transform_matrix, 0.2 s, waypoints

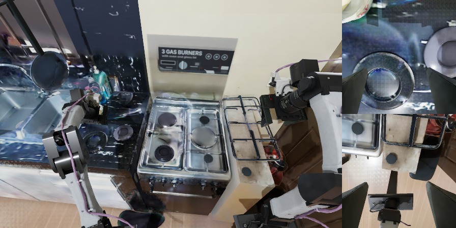R 273 -353 306, 43 0 -90, -1 -100 -1, 87. L 526 420 100, 58 -8 -81, -16 -99 -2, 86. Camera -114 51 821, 67 -3 -74, -8 -100 -3
right matrix: 0.903 -0.013 0.430 0.273 -0.015 -1.000 0.001 -0.353 0.430 -0.008 -0.903 0.306; gripper: 0.087
left matrix: 0.801 -0.156 0.577 0.526 -0.136 -0.988 -0.078 0.420 0.582 -0.016 -0.813 0.100; gripper: 0.086

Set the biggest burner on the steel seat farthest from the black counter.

right matrix: 0.902 -0.014 0.431 0.274 -0.016 -1.000 0.001 -0.353 0.431 -0.008 -0.902 0.306
left matrix: 0.809 -0.173 0.562 0.534 -0.148 -0.985 -0.090 0.437 0.569 -0.010 -0.822 0.079; gripper: 0.087
